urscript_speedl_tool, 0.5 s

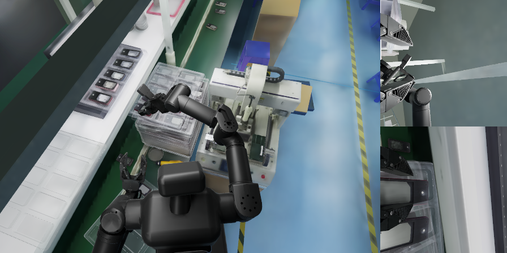R -282 994 700, -62 70 34, 47 -1 88, 53. L -258 866 357, 13 -64 76, 99 9 -10, 67. Camera 1350, -1 87 50, 100 1 0

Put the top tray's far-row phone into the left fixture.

speedl(in_tool([0.026, 0.003, -0.044, 0.00, 0.00, 0.00]), a=5) # right
rq_move(161) # right
speedl(in_tool([0.000, 0.000, 0.000, 0.00, 0.00, 0.00]), a=5) # left
rq_move(97) # left
